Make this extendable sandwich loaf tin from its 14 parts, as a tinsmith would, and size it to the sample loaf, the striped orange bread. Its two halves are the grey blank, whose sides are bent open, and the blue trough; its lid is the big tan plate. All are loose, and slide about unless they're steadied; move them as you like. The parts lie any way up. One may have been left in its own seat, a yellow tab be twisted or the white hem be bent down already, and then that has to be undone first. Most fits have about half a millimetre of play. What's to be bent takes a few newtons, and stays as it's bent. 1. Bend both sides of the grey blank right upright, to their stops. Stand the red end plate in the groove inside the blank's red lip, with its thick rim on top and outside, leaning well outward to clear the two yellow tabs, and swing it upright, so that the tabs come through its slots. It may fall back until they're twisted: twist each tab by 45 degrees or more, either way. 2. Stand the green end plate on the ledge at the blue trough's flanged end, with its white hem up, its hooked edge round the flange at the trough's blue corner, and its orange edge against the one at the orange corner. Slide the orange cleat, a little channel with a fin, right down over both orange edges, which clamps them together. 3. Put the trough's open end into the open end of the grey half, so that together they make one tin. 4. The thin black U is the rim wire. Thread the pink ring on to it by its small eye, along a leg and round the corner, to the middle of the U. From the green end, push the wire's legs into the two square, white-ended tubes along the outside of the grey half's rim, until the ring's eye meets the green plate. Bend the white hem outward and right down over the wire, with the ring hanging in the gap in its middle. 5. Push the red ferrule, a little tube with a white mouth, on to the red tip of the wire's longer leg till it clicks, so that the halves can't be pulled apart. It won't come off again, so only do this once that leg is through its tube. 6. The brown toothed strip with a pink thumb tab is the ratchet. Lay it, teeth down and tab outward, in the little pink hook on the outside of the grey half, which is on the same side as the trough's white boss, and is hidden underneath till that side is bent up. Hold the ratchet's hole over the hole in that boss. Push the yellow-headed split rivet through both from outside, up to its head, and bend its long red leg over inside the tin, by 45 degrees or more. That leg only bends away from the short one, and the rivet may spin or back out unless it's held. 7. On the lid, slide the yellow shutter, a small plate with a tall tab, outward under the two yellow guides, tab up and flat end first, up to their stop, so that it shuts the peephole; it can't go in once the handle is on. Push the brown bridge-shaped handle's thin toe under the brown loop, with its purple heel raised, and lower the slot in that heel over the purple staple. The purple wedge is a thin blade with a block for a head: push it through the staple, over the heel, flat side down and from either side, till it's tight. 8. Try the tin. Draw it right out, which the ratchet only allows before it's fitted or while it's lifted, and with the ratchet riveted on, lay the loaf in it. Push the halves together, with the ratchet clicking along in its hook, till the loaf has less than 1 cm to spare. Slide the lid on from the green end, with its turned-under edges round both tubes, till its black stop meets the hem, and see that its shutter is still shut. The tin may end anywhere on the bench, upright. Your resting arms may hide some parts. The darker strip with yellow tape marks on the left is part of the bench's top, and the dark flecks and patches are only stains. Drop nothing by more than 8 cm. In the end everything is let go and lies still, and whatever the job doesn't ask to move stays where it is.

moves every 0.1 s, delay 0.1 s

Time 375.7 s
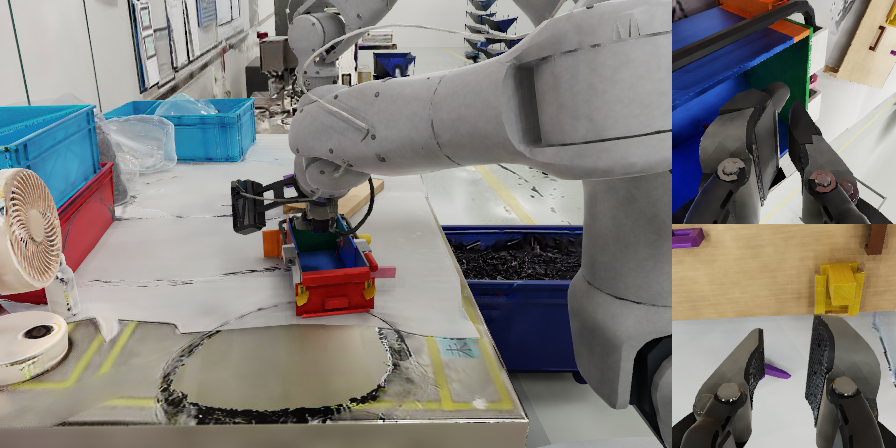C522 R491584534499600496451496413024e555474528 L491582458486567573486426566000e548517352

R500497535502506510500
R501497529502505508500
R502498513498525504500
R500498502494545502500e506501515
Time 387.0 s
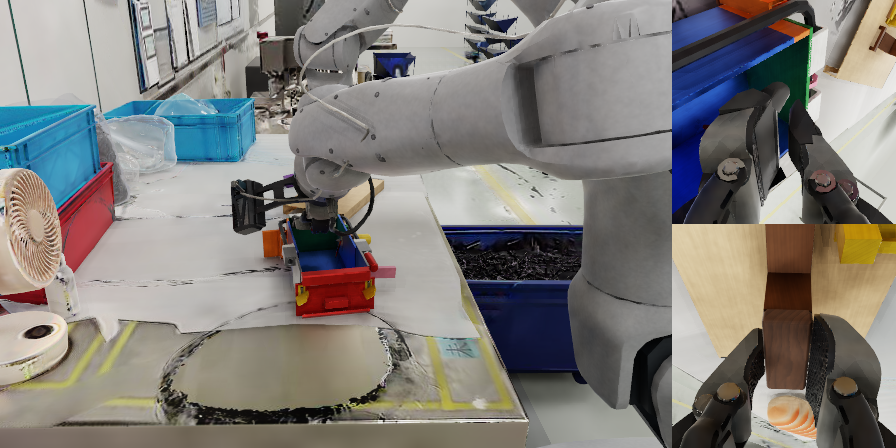C522 R501587530507598520408499538024e554476529 L491582458486567573486426566000e548517352

R500502498
R500502498
R499502497
R499502495499500500490
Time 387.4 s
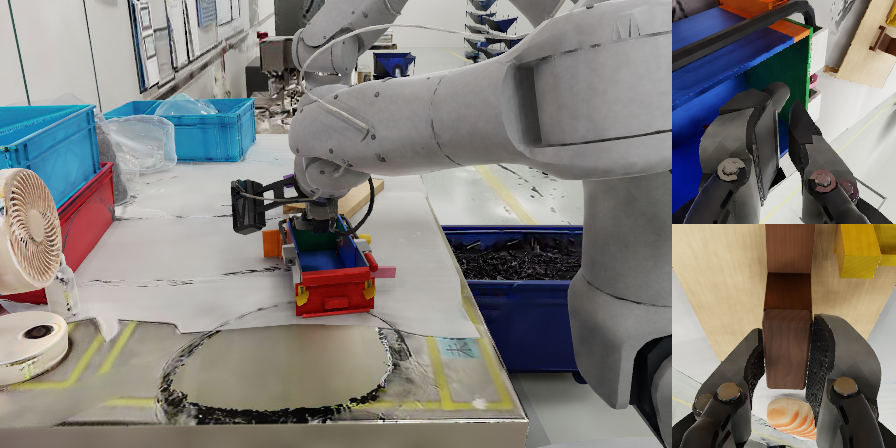C522 R500588529507598520407499538024e553476528 L491582458486567573486426566000e548517352

R500502496
R500502496
R499502495499500500490
R500502494
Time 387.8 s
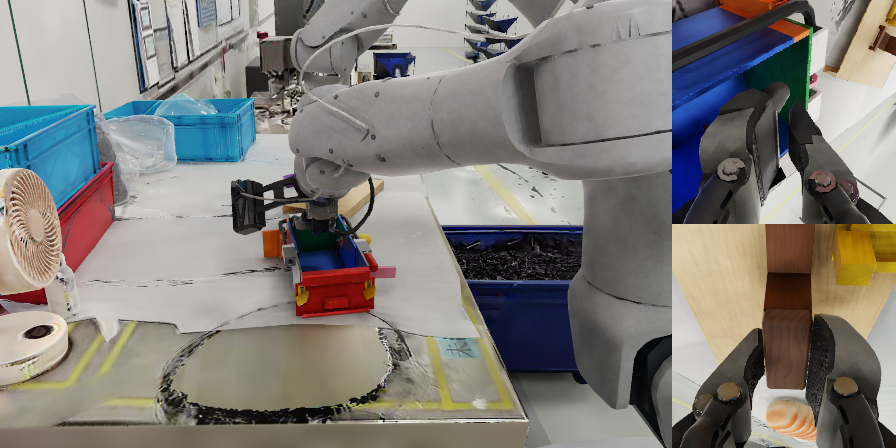C522 R499588528506598520407498538024e553477528 L491582458486567573486426566000e548517352

R501502496
R501501498
R501501499
R501502499
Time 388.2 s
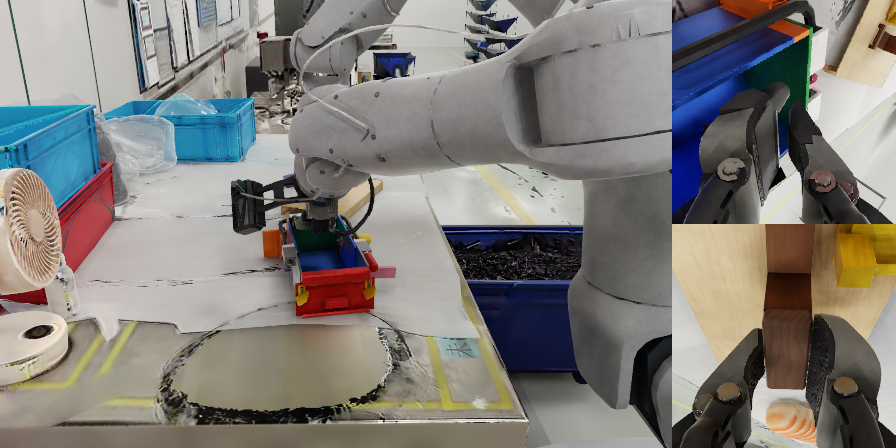C522 R499588527506598519407498538024e552477528 L491582458486567573486426566000e548517352

R501501499
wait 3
R500501497
R499501495
R499501496
R500500498
hold
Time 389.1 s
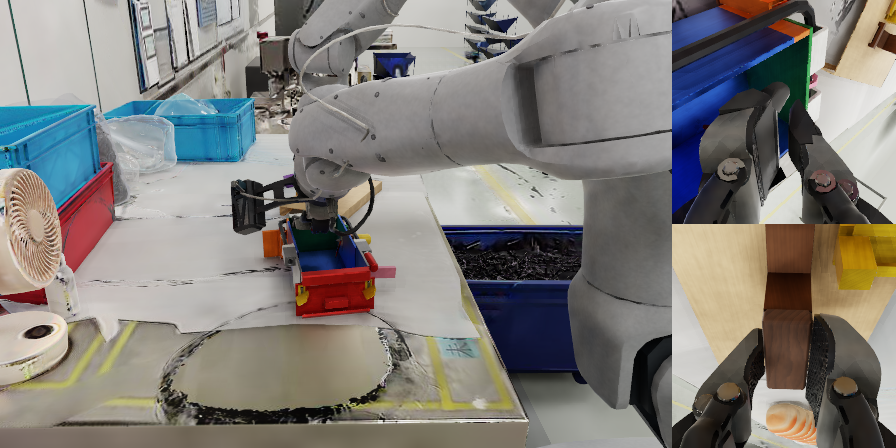C522 R498588526506598519407498538024e552477527 L491582458486567573486426566000e548517352

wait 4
R500500499
R499500497
R499501498498501501490
R499502499496501502490
R500503501495500502490
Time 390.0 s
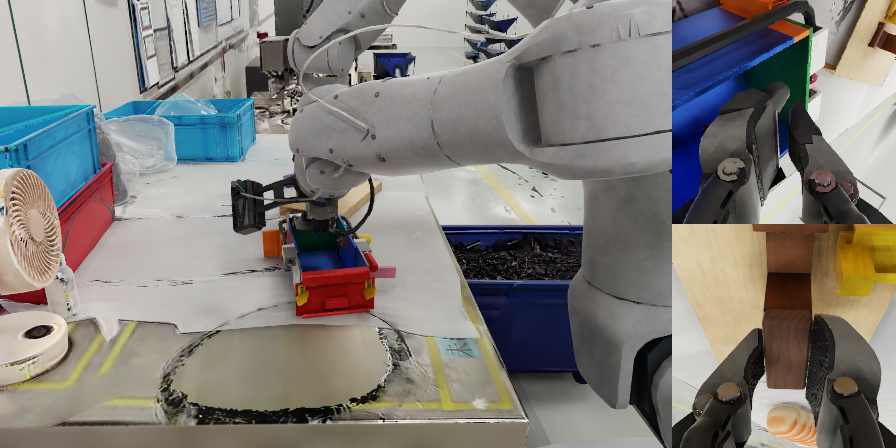C522 R498588525505598517408498538024e552477528 L491582458486567573486426566000e548517352

R501503502494500502490
R501504502493501502490
R502505502493501503490
R502506503493501503490
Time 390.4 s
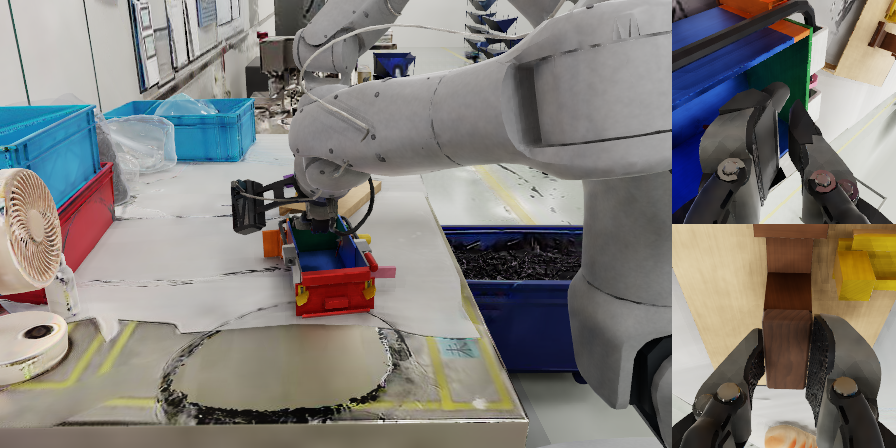C522 R498589525501600508407498538024e554477532 L491582458486567573486426566000e548517352

R500500500500500500490
R500500500500500500490
hold
hold
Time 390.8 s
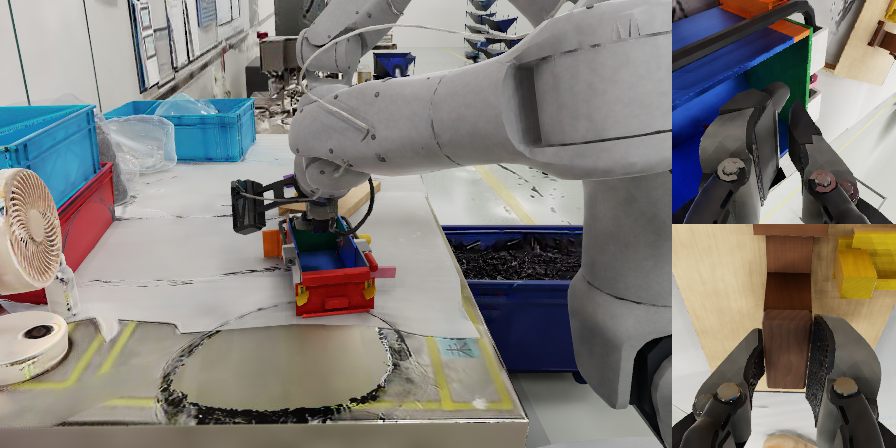C522 R498589525500600506407498537024e555477534 L491582458486567573486426566000e548517352

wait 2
R501501502
R501502502498500501490
R501503502
R501503502498501500490
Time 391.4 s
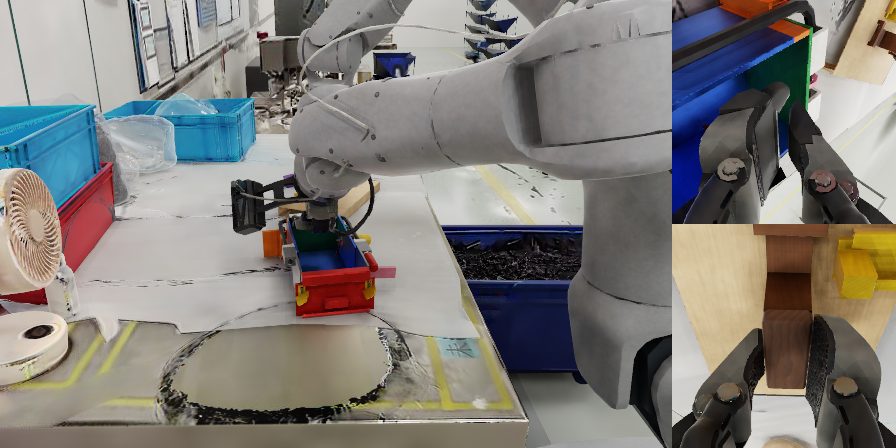C522 R498590525499600504407498537024e555477536 L491582458486567573486426566000e548517352

R501503503498501500490
R501504503
R501503503
R501503503
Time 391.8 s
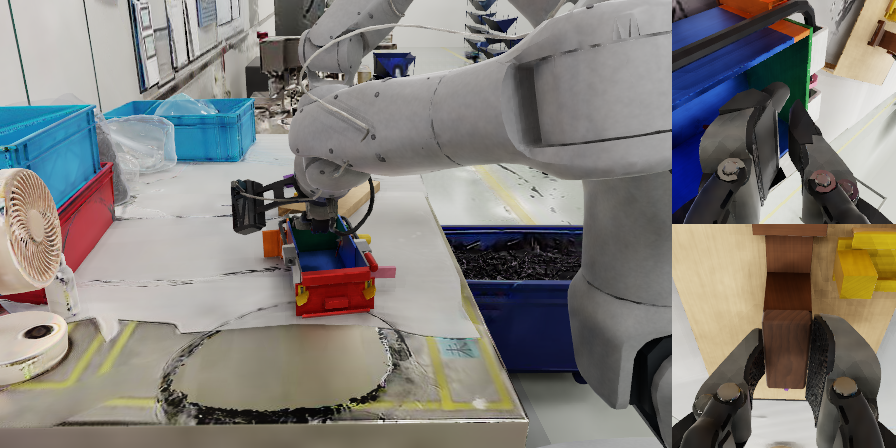C522 R498590525499600502407498537024e555478537 L491582458486567573486426566000e548517352

R501503502
R501503502
R501502502
R501502502
R501502502
R501502502
R501502502500500500514
R501502502500500500513
R502502502500500500511
R500500503
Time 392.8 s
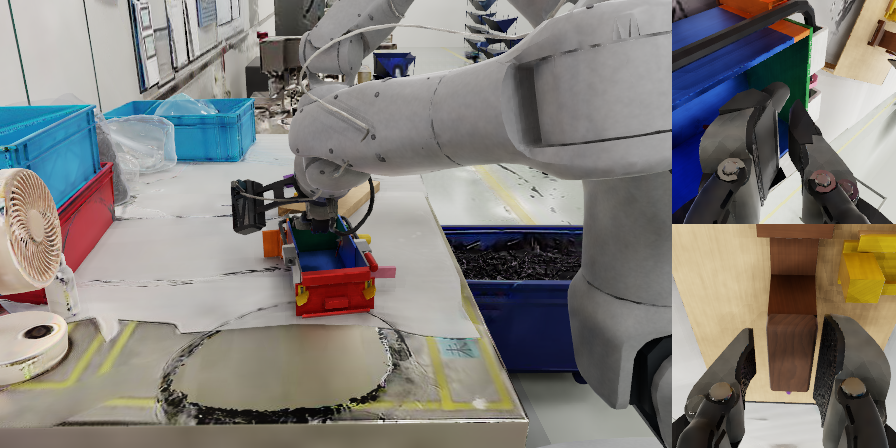C522 R498591525499600502407498537035e555478537 L491582458486567573486426566000e548517352

R499500502
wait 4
R500489500
R500479500
R493471505499506502500
